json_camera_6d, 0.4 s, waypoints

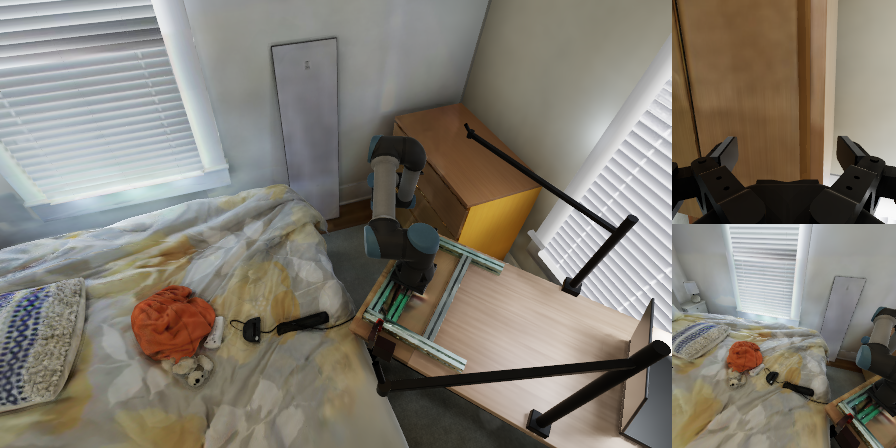R 437 -236 2006, 88 -6 47, 31 -68 -67, 85. Camera 1393, 0 -65 -76
{"arm": {"position": [0.437, -0.236, 2.006], "rotation": [-0.358, -0.733, 0.579, 0.310, -0.678, -0.667], "gripper": 0.085}}

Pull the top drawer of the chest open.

{"arm": {"position": [0.498, -0.242, 2.075], "rotation": [-0.356, -0.726, 0.588, 0.202, -0.675, -0.710], "gripper": 0.085}}
